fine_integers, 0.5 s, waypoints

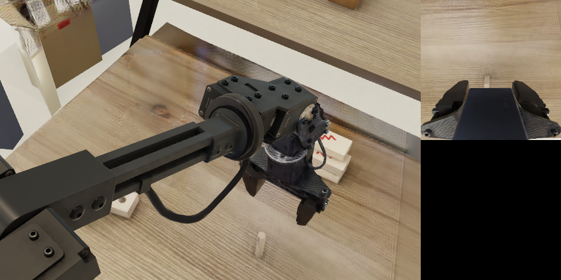R 295 -52 110, 9 -2 -100, -4 -100 1, 51. Camera -4 -161 591, 52 35 -78, 55 -83 0
29529,-5242,11028,31234,-558,1473,5100

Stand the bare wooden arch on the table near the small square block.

25929,2706,10618,30283,7516,559,5100
